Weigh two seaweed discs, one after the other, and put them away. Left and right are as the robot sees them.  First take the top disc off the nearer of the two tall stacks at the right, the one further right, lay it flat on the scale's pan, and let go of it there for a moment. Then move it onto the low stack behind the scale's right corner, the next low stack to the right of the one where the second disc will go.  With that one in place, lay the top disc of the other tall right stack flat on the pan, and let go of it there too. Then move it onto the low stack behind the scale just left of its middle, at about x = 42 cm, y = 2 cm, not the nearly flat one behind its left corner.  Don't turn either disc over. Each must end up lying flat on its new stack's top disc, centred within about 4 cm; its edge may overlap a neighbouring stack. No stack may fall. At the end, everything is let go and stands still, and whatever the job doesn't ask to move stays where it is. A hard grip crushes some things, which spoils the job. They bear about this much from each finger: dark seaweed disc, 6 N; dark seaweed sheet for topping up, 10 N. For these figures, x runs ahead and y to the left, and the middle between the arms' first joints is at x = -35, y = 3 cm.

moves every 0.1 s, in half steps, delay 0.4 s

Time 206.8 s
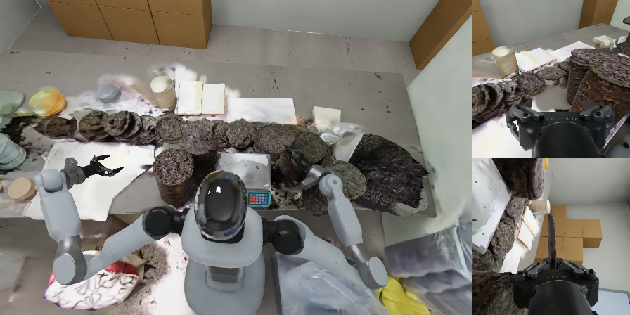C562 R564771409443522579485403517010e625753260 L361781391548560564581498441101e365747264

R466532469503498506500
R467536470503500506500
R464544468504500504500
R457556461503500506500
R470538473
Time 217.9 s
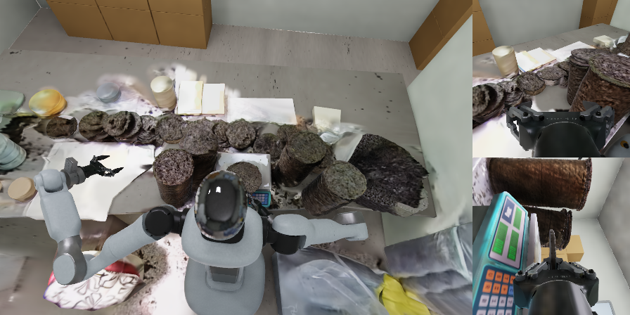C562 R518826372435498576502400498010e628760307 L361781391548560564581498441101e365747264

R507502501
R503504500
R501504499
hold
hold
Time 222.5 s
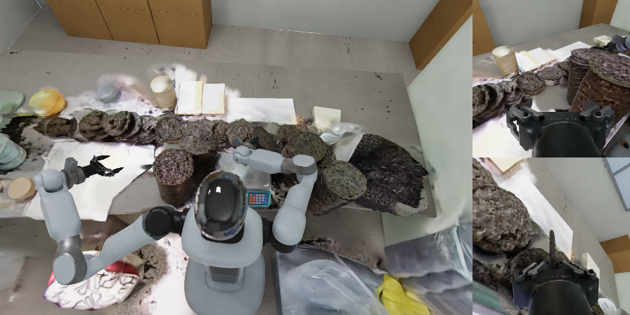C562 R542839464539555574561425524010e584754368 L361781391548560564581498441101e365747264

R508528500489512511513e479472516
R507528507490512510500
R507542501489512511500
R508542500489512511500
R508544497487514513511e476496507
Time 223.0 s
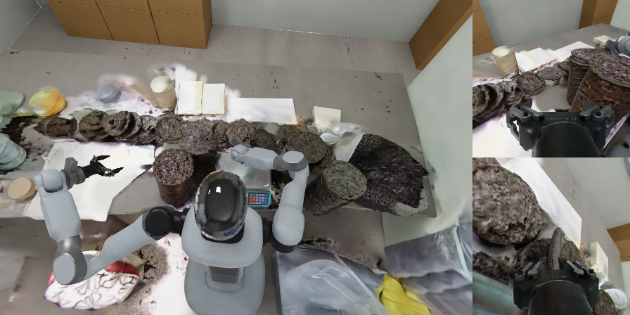C562 R543849465543562566565428525027e574753372 L361781391548560564581498441101e365747264

R507540499487514513511e473492510
R513532507490512510517
R517534506492512511511
R518540501490514513520
R518542498487514513515e479508502
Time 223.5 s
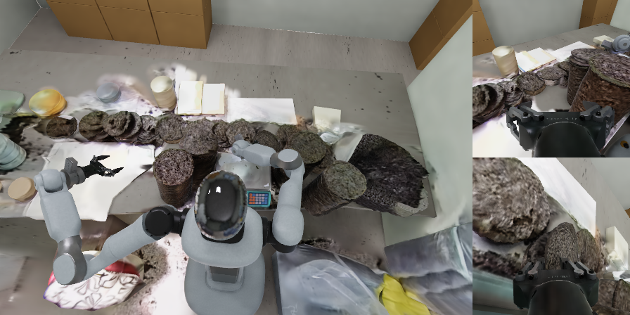C562 R544860464542573554575438525032e569753374 L361781391548560564581498441101e365747264

R499510493493508507510e490488507
R483474486500500500500
R483434494506484500500
R501410501506474500500
R524392510508472497467
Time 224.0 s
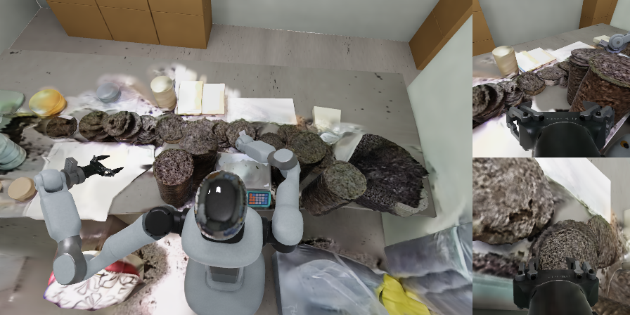C562 R548868464540581542583448521059e567751374 L361781391548560564581498441101e365747264

R518392507508470500467e565386494
R516402501507472501476e552384490
R521404507508474497493
R513446501504486499500
R504486496
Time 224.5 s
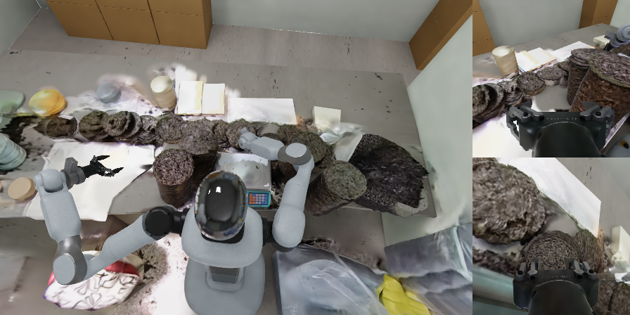C562 R547847464530579554577447534033e578737374 L361781391548560564581498441101e365747264

R497504494
R500504497
R500504497
R500504497
R500504497
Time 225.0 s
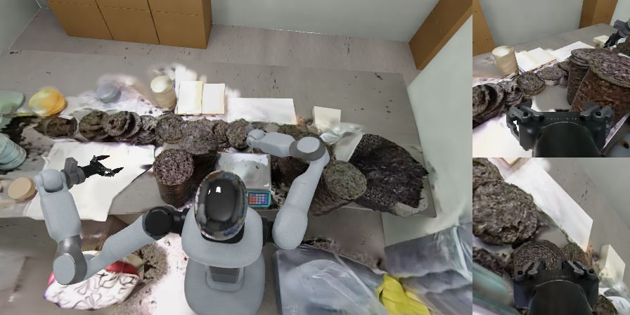C562 R550834466525576560573444540027e586722372 L361781391548560564581498441101e365747264

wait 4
R500498503e501498499
R496492510503496503500e506498497
R492484523504494507500e510496496
R489472534507492510500e516496493
R486458548510490513500e517494491
R486450554511488514500e523494489
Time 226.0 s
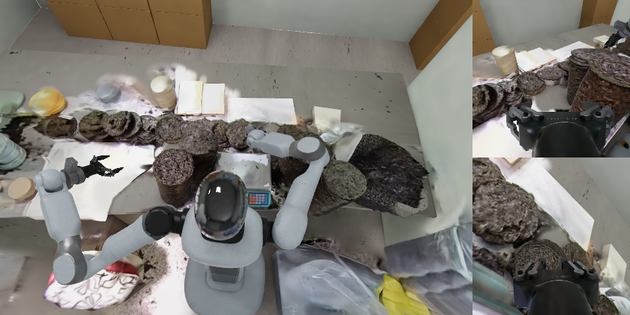C562 R550835466524576560573445541027e586722372 L361781391548560564581498441101e365747264

R486440559513486513500e524494487
R488432561514482514500e527492484
R489424559513480515500e530490481
R499418555513478513500e532490479
R502412552513474510500e534490477
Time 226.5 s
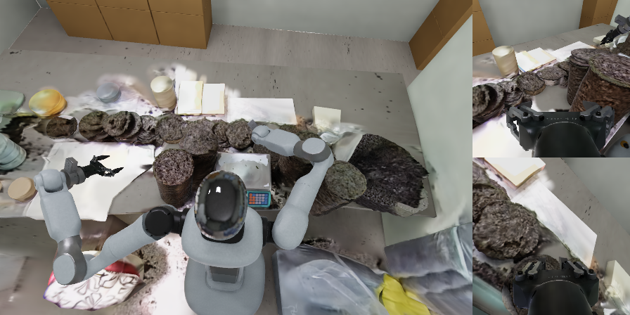C562 R545827476508574567573450546027e591721369 L361781391548560564581498441101e365747264

R512414542511472506500e535492476
R521414532510472501500e537492472
R533418521508472497500e538490470
R545422511506472494500e537490469
R561430501503474491500e538492467
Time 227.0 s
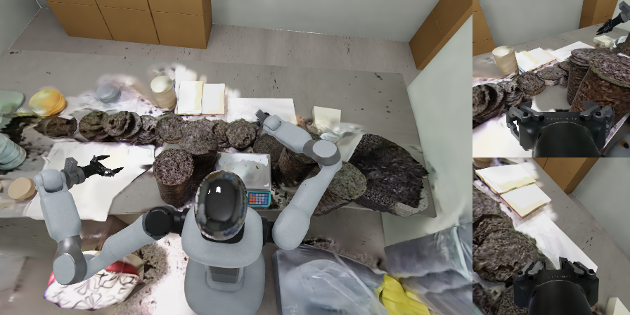C562 R542809487484567572565452559027e599720364 L361781391548560564581498441101e365747264

R576438491500476486500e537492466
R589450481497478480500e534492466
R602458471493480479500e534492466
R613464463491484477500e532494464
R624470457489488475500e531494463
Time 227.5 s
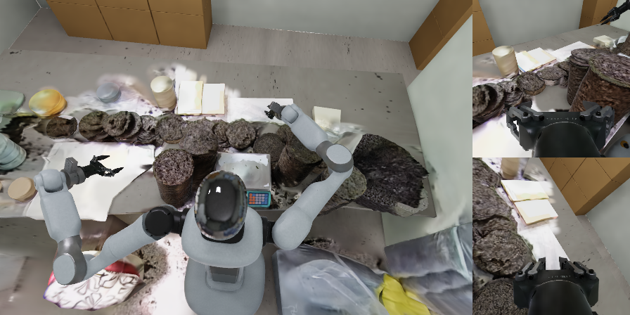C562 R552794488470567568546448572027e607718357 L361781391548560564581498441101e365747264

R628474450486490475500e527496467
R633476446484494476500e525496469
R634478441484498476500e522496469
R627480440483500477500e520498472
R616480440483502480500e517498474
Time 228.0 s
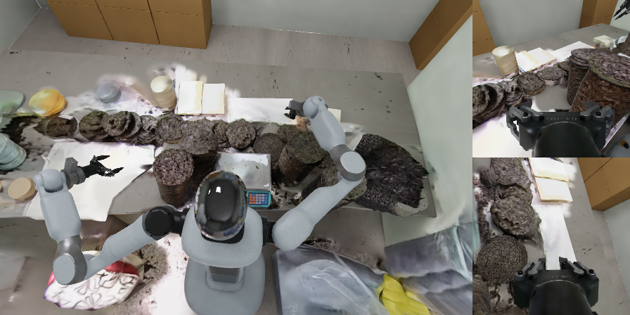C562 R579788476476580555520449584027e615717349 L361781391548560564581498441101e365747264

R604480446484504482500e514498477
R592480450487504485500e514498480
R572482459490504487500e511498483
R554484469494504492500e508498486
R528488486496502496500e504498493
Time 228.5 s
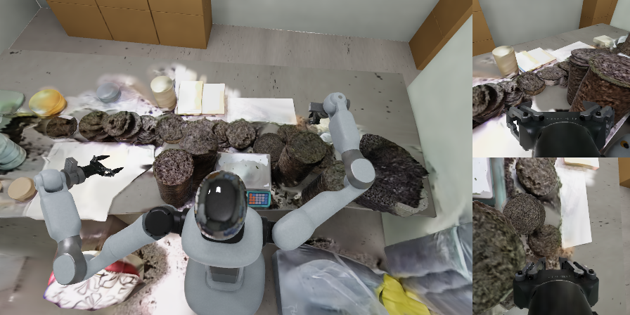C562 R610786459493592539509461592027e620716342 L361781391548560564581498441101e365747264

R511492497e501498499
R501492504
R499494504
R499494504
R499494504
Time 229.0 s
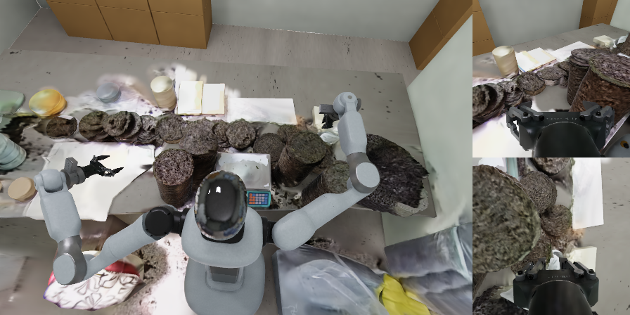C562 R625784450501595531508469595027e623716339 L361781391548560564581498441101e365747264

R499494504
R500496503
hold
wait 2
R499516501
R499536501
